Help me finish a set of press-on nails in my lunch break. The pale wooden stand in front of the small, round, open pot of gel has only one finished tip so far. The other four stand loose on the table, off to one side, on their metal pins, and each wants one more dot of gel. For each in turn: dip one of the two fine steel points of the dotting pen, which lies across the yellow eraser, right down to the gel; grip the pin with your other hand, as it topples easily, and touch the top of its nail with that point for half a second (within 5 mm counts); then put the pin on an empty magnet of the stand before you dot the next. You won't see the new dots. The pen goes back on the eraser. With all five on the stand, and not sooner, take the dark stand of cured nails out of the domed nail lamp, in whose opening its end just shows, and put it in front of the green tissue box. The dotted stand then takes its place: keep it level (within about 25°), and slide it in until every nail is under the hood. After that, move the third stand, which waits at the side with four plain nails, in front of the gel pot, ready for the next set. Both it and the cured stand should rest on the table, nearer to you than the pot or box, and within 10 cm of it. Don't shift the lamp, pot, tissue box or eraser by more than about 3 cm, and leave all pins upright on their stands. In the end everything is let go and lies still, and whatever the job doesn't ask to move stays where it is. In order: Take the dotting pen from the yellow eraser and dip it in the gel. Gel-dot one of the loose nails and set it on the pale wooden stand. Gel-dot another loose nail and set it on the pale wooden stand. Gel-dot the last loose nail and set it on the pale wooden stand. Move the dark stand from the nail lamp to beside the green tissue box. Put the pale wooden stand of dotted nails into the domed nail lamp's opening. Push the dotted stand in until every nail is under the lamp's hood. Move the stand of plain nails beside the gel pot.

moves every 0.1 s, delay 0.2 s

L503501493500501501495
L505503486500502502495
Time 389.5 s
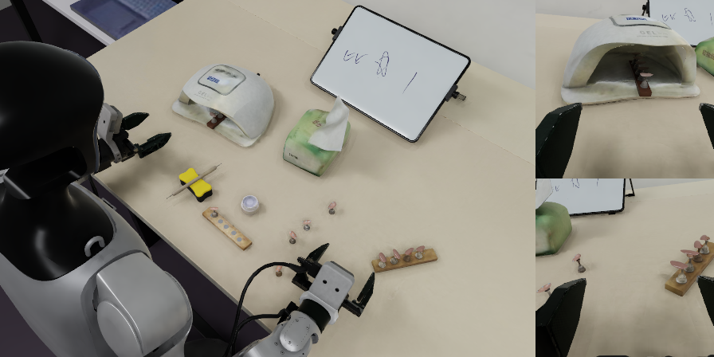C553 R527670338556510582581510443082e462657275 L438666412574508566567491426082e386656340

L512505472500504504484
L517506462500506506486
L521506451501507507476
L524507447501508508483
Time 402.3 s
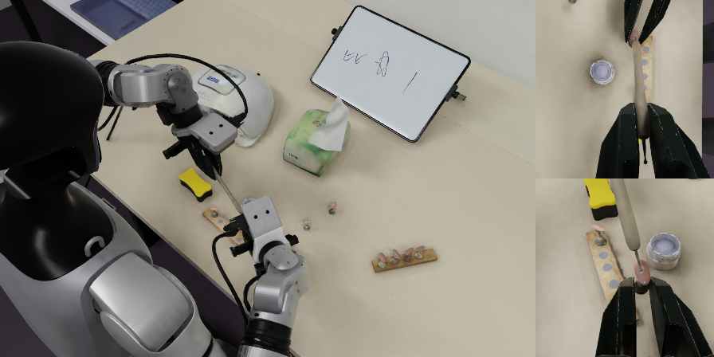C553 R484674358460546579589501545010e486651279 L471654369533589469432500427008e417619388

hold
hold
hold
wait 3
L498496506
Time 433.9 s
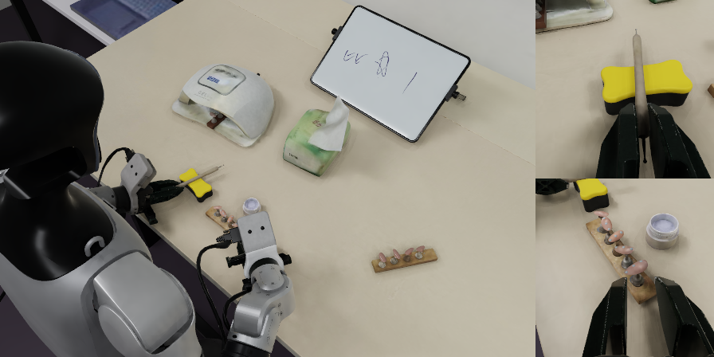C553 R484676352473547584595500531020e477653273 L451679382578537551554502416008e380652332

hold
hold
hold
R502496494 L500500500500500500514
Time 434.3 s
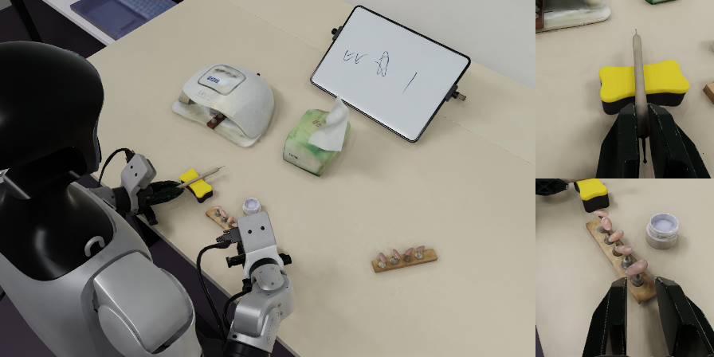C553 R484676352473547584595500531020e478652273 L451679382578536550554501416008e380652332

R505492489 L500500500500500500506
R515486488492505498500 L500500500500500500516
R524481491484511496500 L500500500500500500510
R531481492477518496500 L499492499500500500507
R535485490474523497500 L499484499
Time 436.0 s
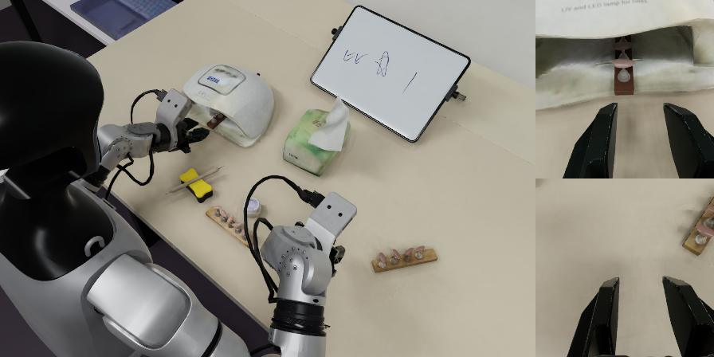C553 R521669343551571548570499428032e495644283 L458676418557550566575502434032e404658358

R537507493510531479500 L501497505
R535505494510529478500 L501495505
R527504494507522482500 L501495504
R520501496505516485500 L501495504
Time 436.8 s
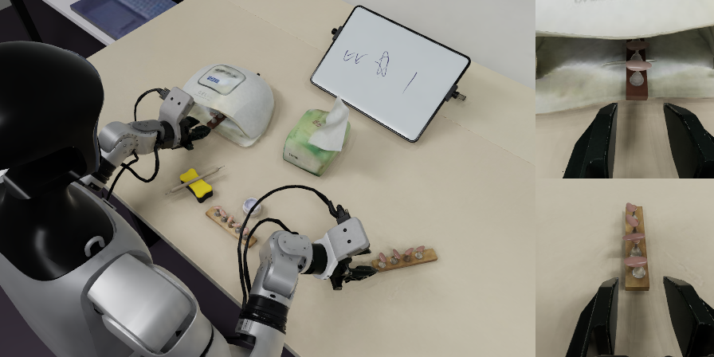C553 R537676339588543519521500402033e484656289 L458677421555551567577501436032e405657360

R502495502
R502495502
R501496502
R501498501
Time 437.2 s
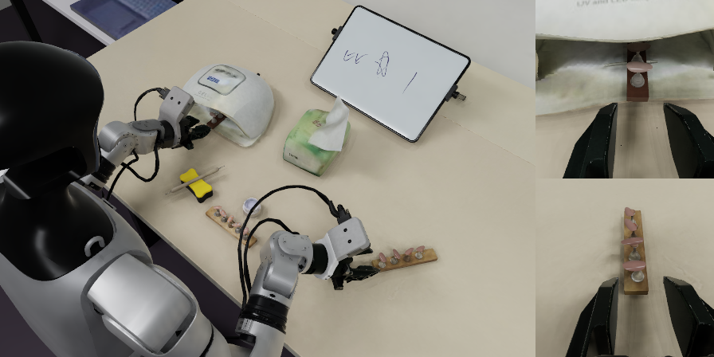C553 R538675339589542518520499402033e484656289 L458677421555551567577501436032e405657360

hold
hold
hold
hold
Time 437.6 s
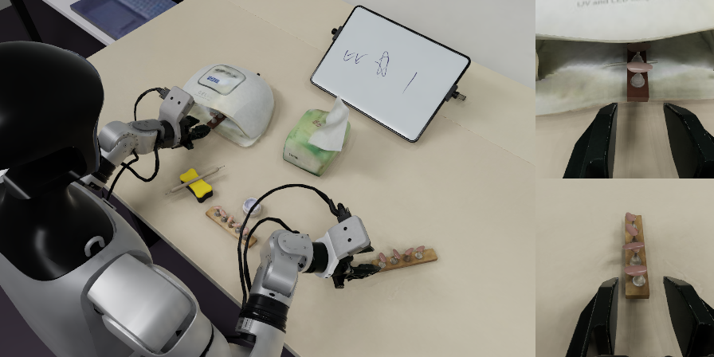C553 R538675339590540518520499402033e484656290 L458677421555551567577501436032e406657360

L503502504
L506504507
L509507511
L511509513
L511509511
L509508509
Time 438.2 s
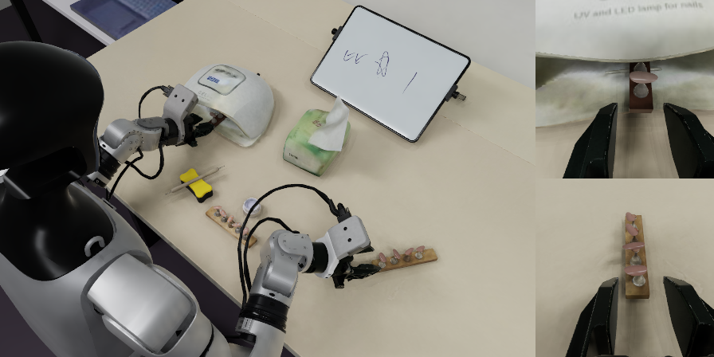C553 R538675339590540518520499402033e484656290 L460678425554550567577501436032e407656362

L505505504501500501494
L504502501501500500493
L503500499501501500479
L503501499500501500483
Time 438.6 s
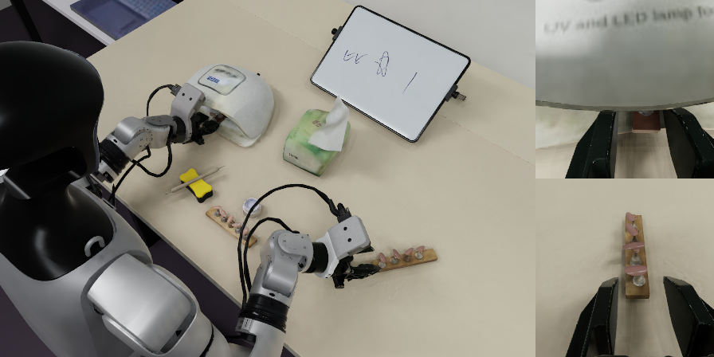C553 R538675339590540518520500402033e484656290 L462681428554551567577502437028e410655364

L503500499500501500491
L502500499500500500492
L498496495500500500492
L495493491500500500492
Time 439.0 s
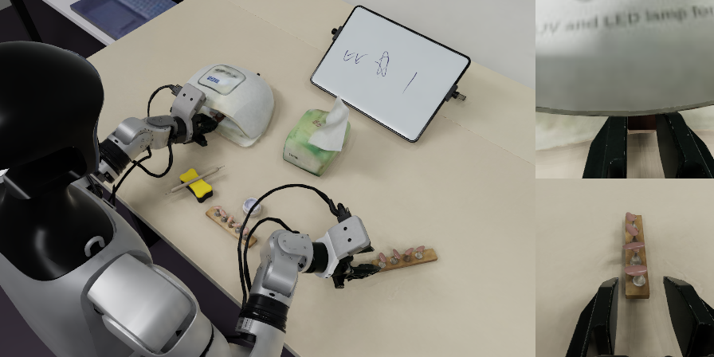C553 R538675339590540518520500402033e484656290 L463681428554551567577502436017e410655364

L483491477
L474490465
L467485455
L464484451
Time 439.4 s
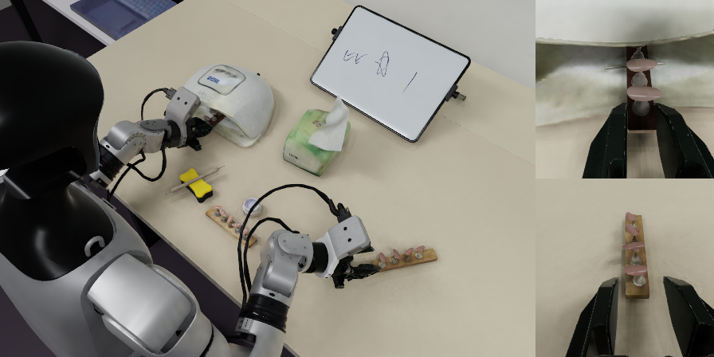C553 R538675339590540518520500402033e484656290 L458680423553552567577503437017e406657360

L470479447501505497490
L478478444501509497490
L508476446501519497490
L533476448501528498490
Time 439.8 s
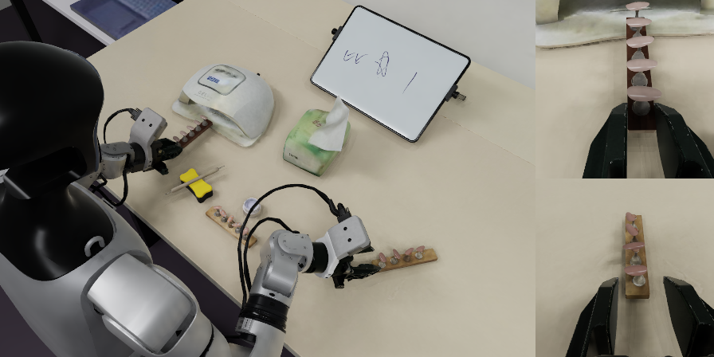C553 R538675339590540518520500402033e484656290 L445677405554553566576503435017e394659347

L553484454500533499490
L557493459499532500490
L562503467497531501490
L562510473496530503490
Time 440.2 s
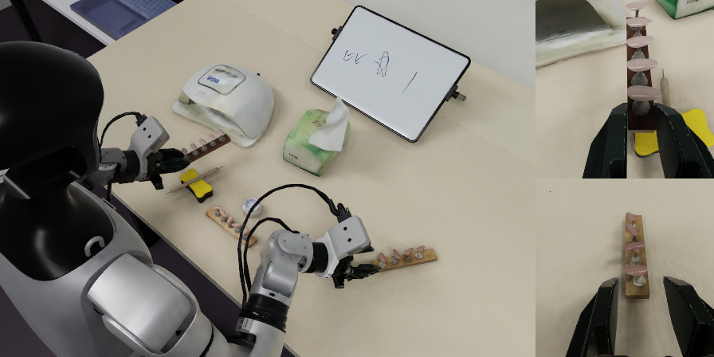C553 R538675339590540518520500402033e484656290 L456668390574548547552504415017e391657348

L563517485497529503490
L562521494497527503490
L558526508497524502490
L553529517498522502490
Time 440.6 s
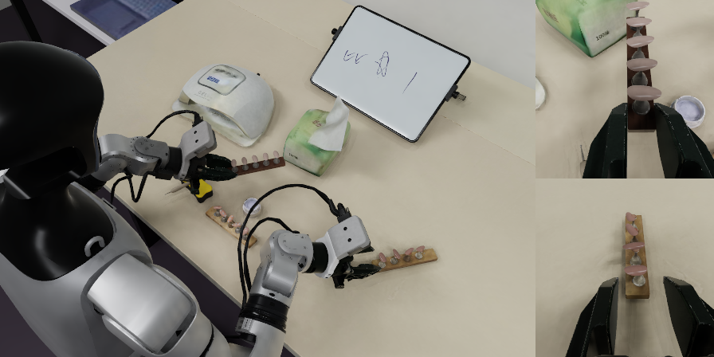C553 R538675339590540518520500402033e484656290 L480668383586549517517504402017e404655362

L539530517498516501490
L526532513499511501490
L512526506499505500490
L505519504
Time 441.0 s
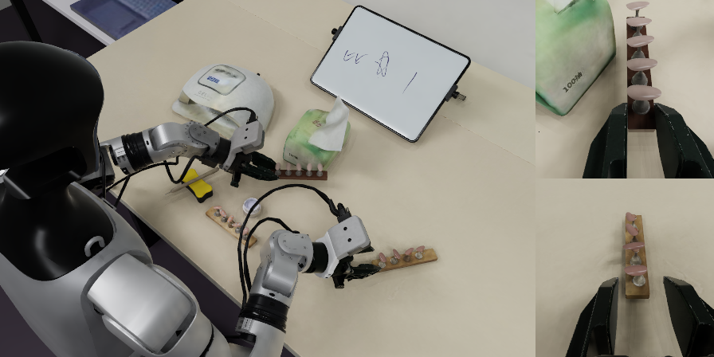C553 R538675339590540518520500402033e484656290 L498677387586550494492502400017e418648371

L500509503
L501502501
hold
hold
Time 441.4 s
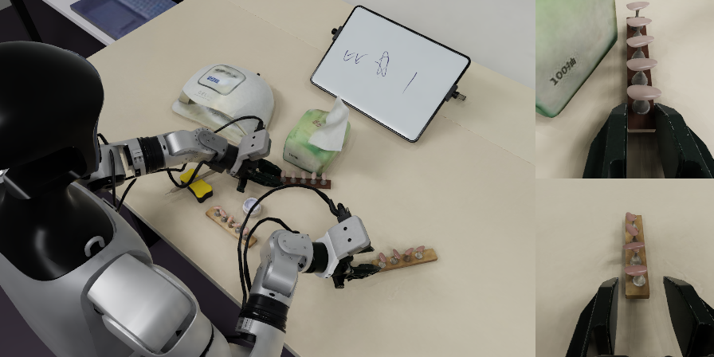C553 R538675339590540518520500402033e484656290 L500683388586550491489502401017e423647371

hold
L500501500499500501514
hold
L500500501499500500512
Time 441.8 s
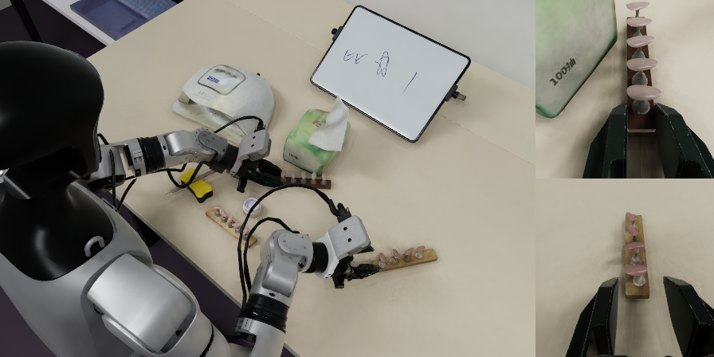C553 R538675339590540518520500402033e484656290 L500683388586550491489502401018e423647371

L501498500
L498491500
L495484500
L481473500501505502500
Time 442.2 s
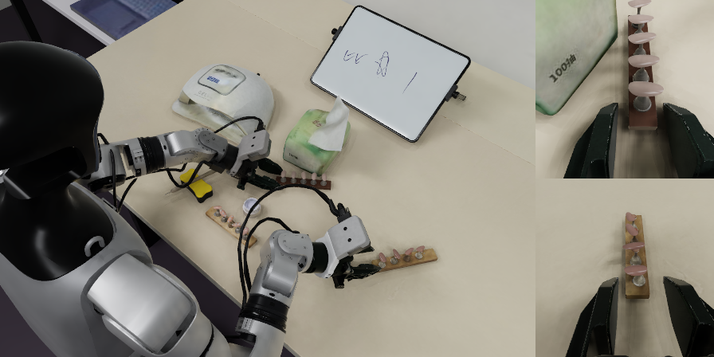C553 R538675339590540518520500402033e484656290 L500683388586551491489502401031e422647371

L470466499501511505500
L454468489502520508500
L445475476502526510500
L441484462503530511505
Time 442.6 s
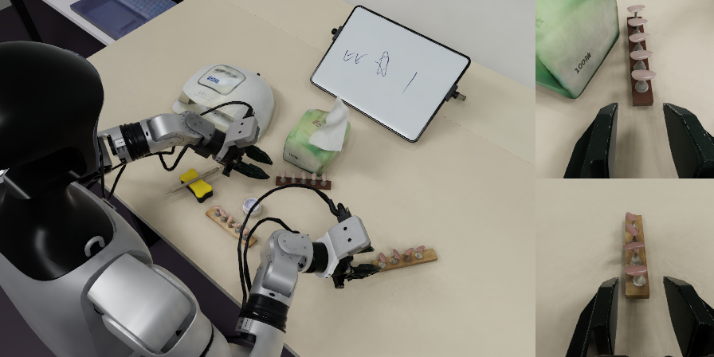C553 R538675339590540518520500402033e484656290 L491675390582556486481503402031e415645375

L441489458503530510505
L454500458503527508500
L466508462503524507500
L486514473502516503500
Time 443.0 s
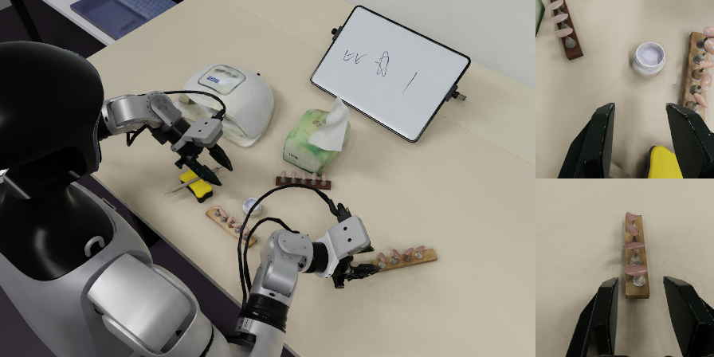C553 R538675339590540518520500402033e484656290 L470671380565567464450502414035e401639380

L497517486502508502500
L502512495501503500500
L501506501
L500501504
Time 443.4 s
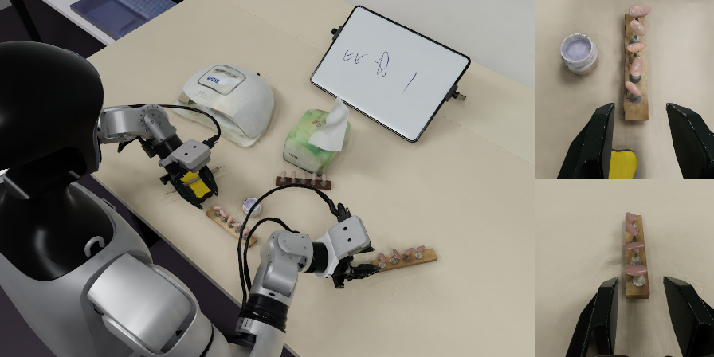C553 R538675339590540518520500402033e484656290 L465675370554570453434500425036e398639380

L500500504
L500500504
L500500504
L500499503
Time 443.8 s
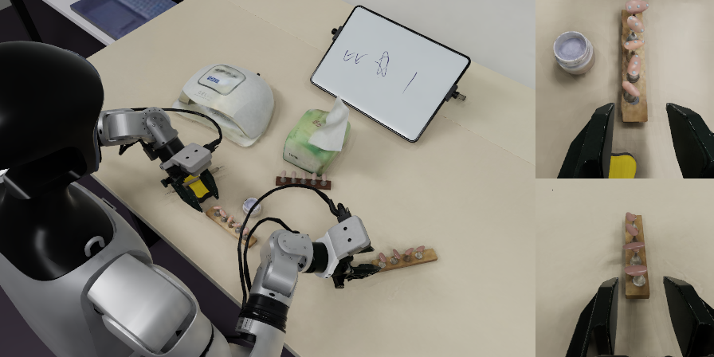C553 R538675339590540518520500402033e484656290 L465676369553571453433501425036e398639379

L500499502
L500499502
hold
hold
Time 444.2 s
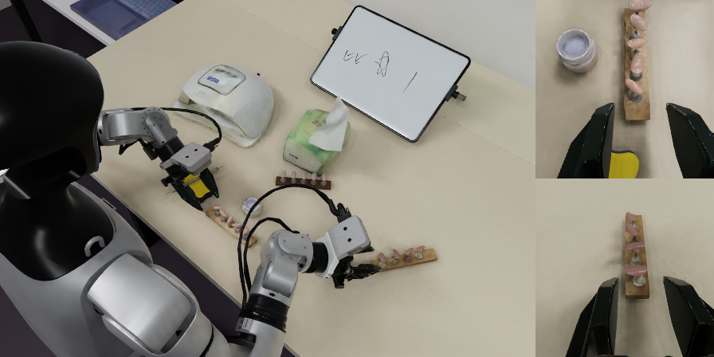C553 R538675339590540518520500402033e484656290 L465676370554571454434501425036e398639379

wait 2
L502504498
L504507496
L507513494
L508518492
L506517493
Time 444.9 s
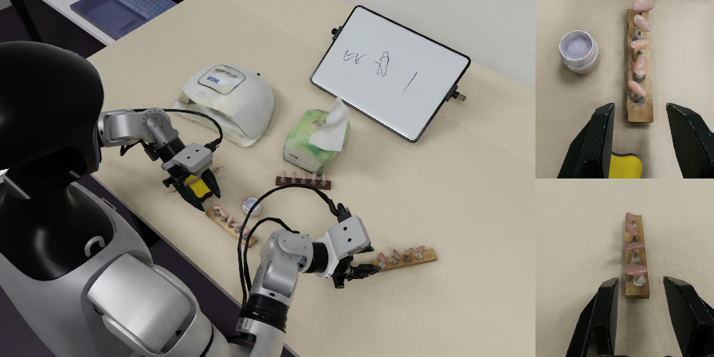C553 R538675339590540518520500402033e484656290 L466677370554571454434502425036e399640379

L504515495
L502509497500500501493
L501506497500501501493
L500503498500501501479
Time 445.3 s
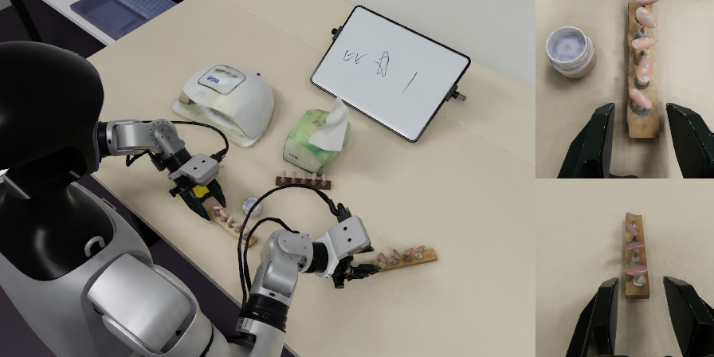C553 R538675339590540518520500402033e484656290 L468682368554571455435502424035e401642378

L501502497500501500482
L501501497500501500490
L501501497500501500491
L500493498500501500491
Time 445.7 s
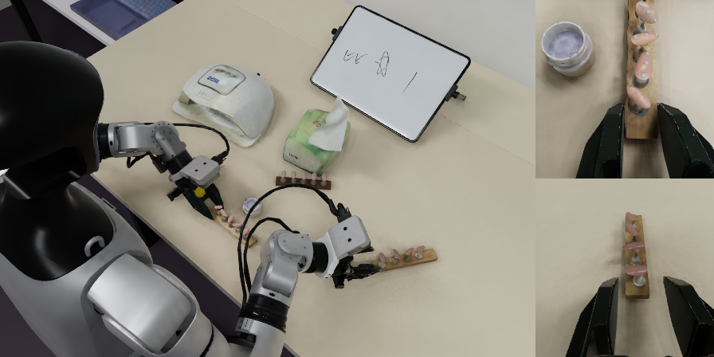C553 R538675339590540518520500402033e484656290 L469683368554571455435501424022e401643378

L500485498
L496473506500497500490
L493464513499493499490
L484469528499482499490
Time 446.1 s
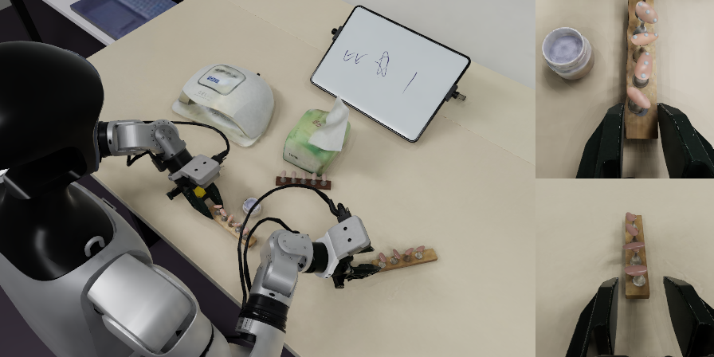C553 R538675339590540518520500402033e484656290 L468680368553572455434502425022e400641378

L478476537499474499490
L477485542499467498490
L481487540500466497490
L482491538501464497490
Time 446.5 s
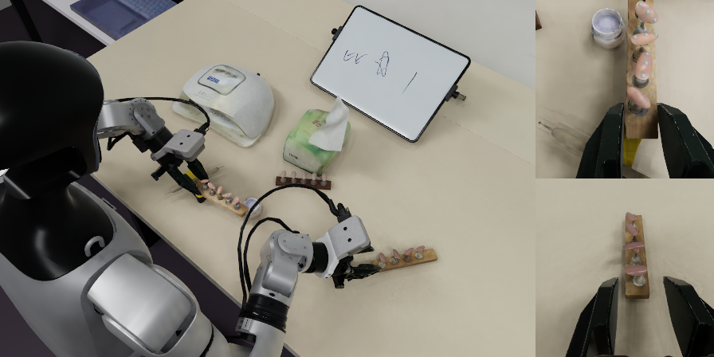C553 R538675339590540518520500402033e484656290 L461673378561572468453500412022e393638379

L482493538501463498490
L483496535501463499490
L483498532501463499490
L483502530501463500490
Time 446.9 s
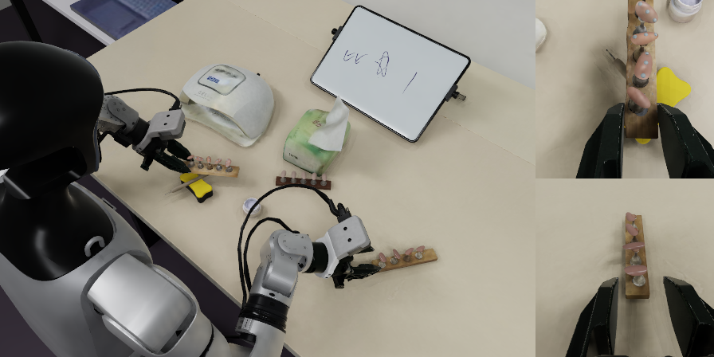C553 R538675339590540518520500402033e484656290 L455671390570572497495501400022e386640373

L483505527501463500490
L484507526501463501490
L484509525500463502490
L492511533500464502490
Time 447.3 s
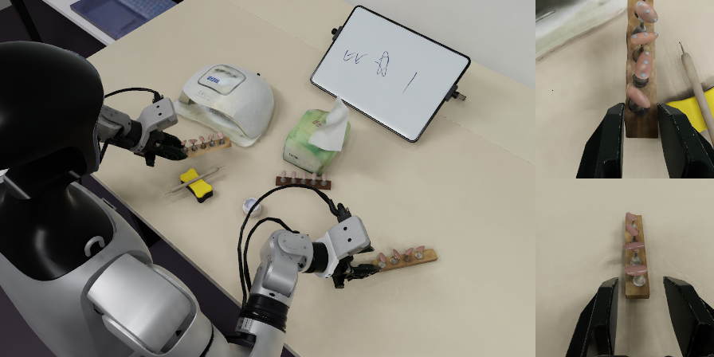C553 R538675339590540518520500402033e484656290 L451672399566570527538500408022e391649367

L500513540501465502490
L510514545501473503490
L517514546501480503490
L519511542501488503490
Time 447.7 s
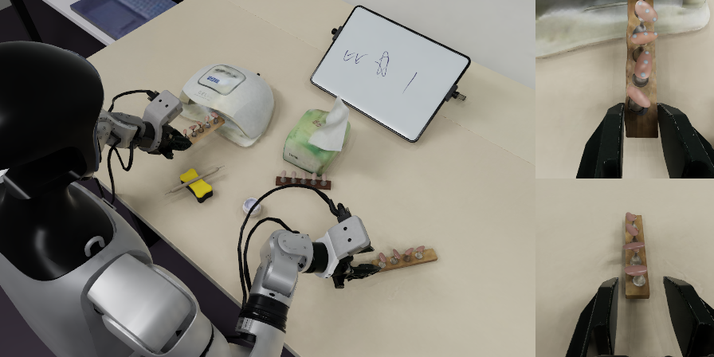C553 R538675339590540518520500402033e484656290 L451676410550570551572499431022e405656362

L520511533500492502490
L513509522500496502490
L509509513e504493509
L505505505501501501514
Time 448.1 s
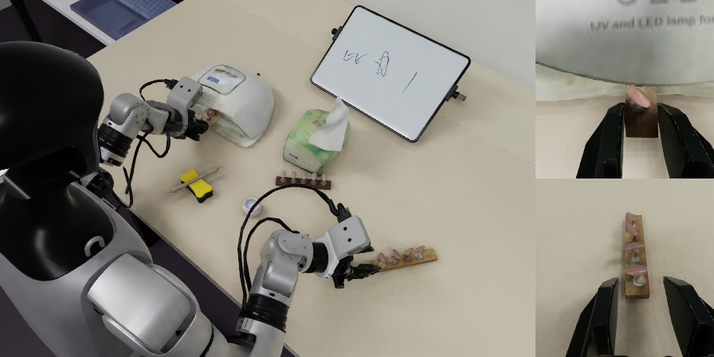C553 R538675339590540518520500402033e484656290 L458679424539571558583500444022e415652367

L505502500
L505499498501502500506
L504498499
L500498492503502499500
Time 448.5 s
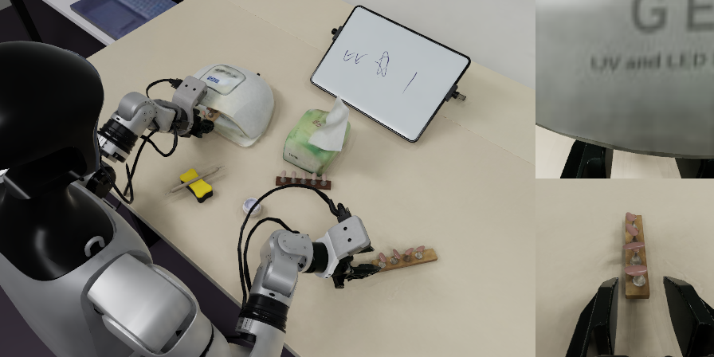C553 R538675339590540518520500402033e484656290 L458681426537572559584501445034e416651369

L495499485505501497500
L492496481507501496500
L493493481507502495500
L498492490506501496488
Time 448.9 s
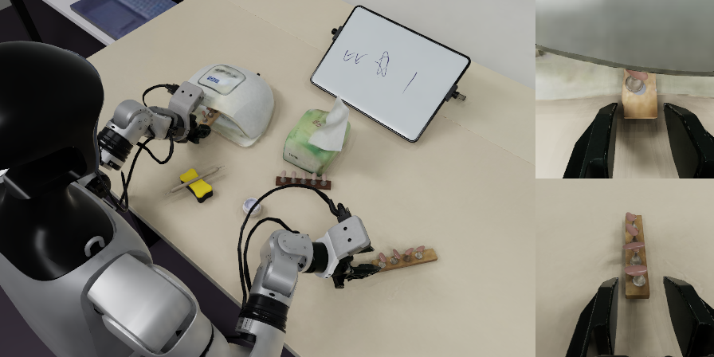C553 R538675339590540518520500402033e484656290 L456683423538570561584502445032e413653366

L502494496503501497488
L504496499502501499483
L502498499501501500489
L505497504501501500494
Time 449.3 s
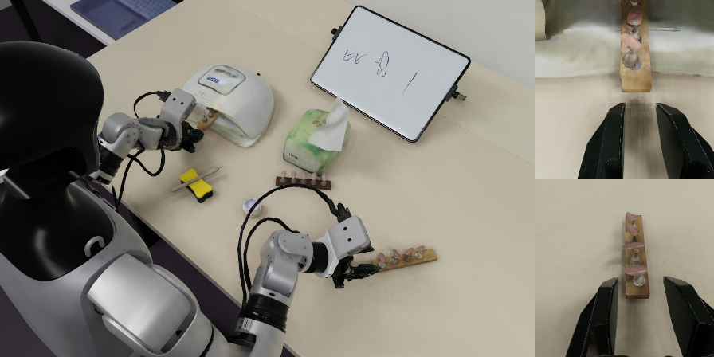C553 R538675339590540518520500402033e484656290 L454681420541565564583502445018e410656361

L507498509
L509499513
L509502514
L508502514
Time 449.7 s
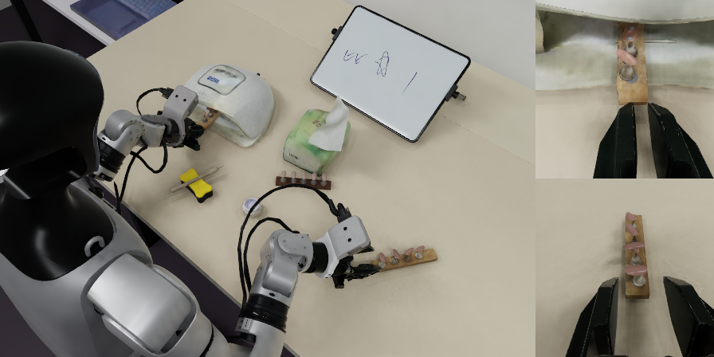C553 R538675339590540518520500402033e484656290 L456680422542564564583502444010e411655363

L508502514
L504501508
L502500504
hold
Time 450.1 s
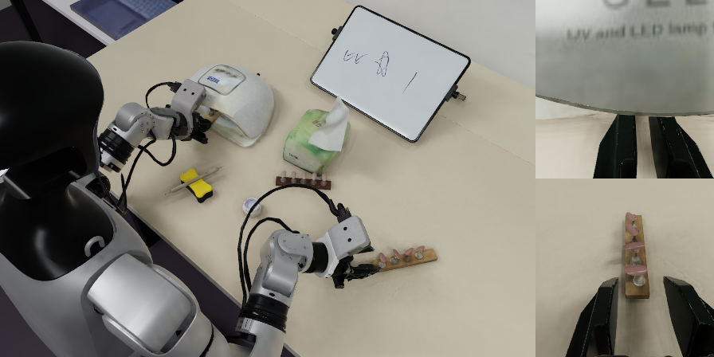C553 R538675339590540518520500402033e484656290 L460681426542565564583502444010e414653366

hold
hold
hold
R502504501 L496498494501500500509
R505508502 L491496487500500500509
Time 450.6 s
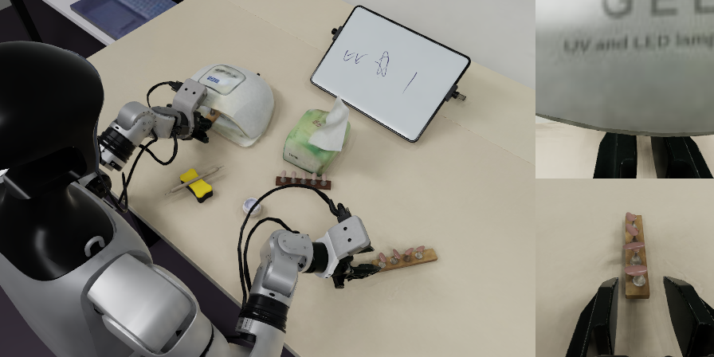C553 R538675339590540518520500402033e484656290 L460681426541565564583502444010e414653367

R508513503 L484487475500500500515
R510516503 L480480467500500499511
R509515502 L482477471500500499506
R508513501 L487477478
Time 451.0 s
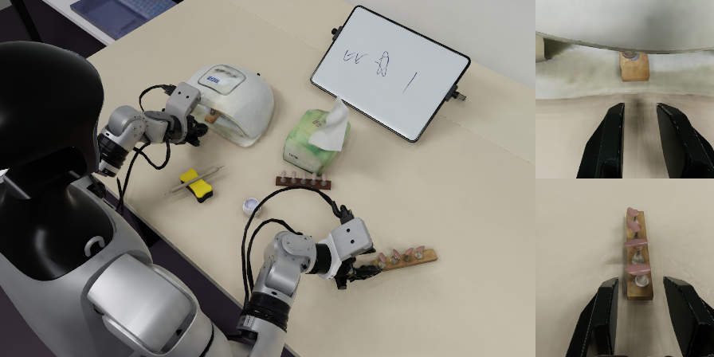C553 R540678340589541519520500402033e484656291 L456679421540565564583503444024e412655364

R504507501500500500494 L493487488
R502503501500500500494 L496496493
R501500501500500500479 L498502497
R501500501500500500482 L499503498
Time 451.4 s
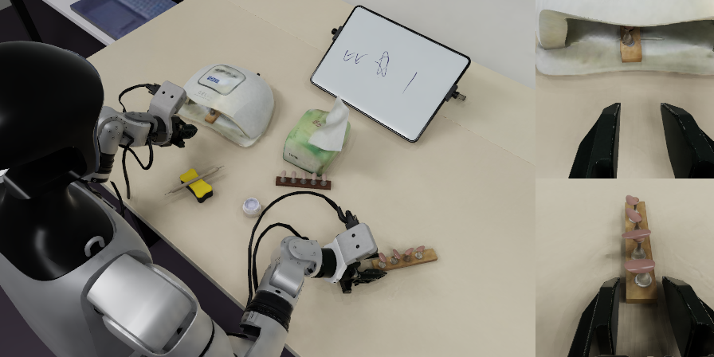C553 R542682341589541518520500402030e484656292 L452672415541564565583503445027e411657360

R500500501500500500490 L499502498
R500500501500500500490 L499502498
R500492500500499500490 L499502498e493500502
R499485500 L500502499e493499502
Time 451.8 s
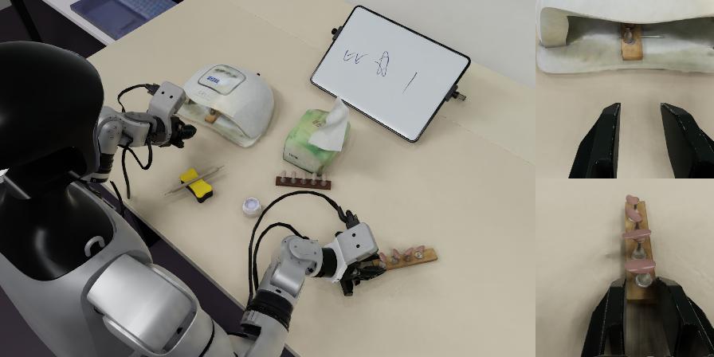C553 R542682341589541518520500402021e484656292 L452672415541564565583503444027e410657360

R491479501500489500490 L502501499
R484479501500479500490 L502501499
R477480504500470500490
R473483508501466501490
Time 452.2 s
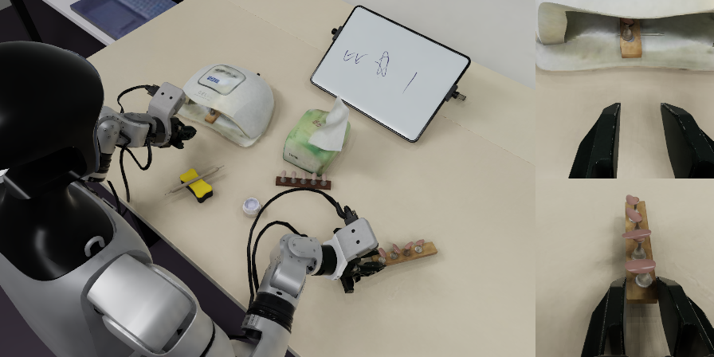C553 R541678340588541524527498404021e485654289 L452672414541565564583502444027e409657360

R471486508501464501490
R471486508502464501490
R471488508502465501490
R472488507503465500490 Le493499503
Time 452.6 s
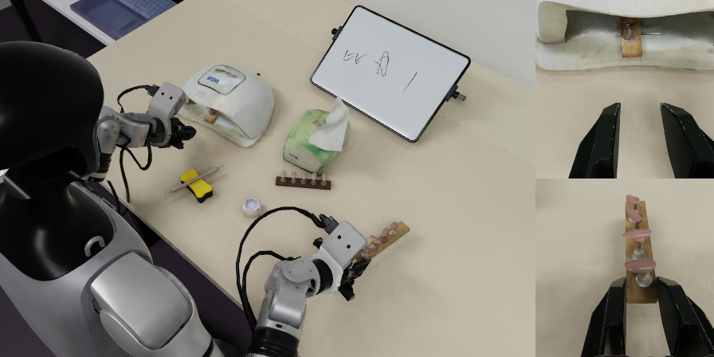C553 R532673341571542556563497423021e487647274 L451673414541565564583502444027e409657361

R472489506502465500490 Le492498504
R472490505502465499490
R474491504502466499490e503484492 L500501498
R474494502501467499490
